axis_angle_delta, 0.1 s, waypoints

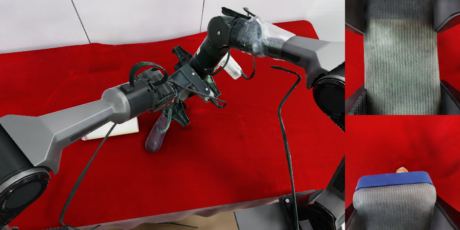R 353 -74 119, 4 33 -94, -83 -51 -22, 48. L 316 -23 120, 38 -16 -91, -81 -53 -25, 51. Camera -4 15 715, 42 -6 -90, -15 -99 0

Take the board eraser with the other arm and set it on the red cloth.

right position: 0.0 0.0 0.1; rotation: 0.33 -0.79 0.52 0.4; gripper: 10.0
left position: 0.1 0.2 0.0; rotation: 0.39 0.20 0.90 0.4; gripper: 3.0
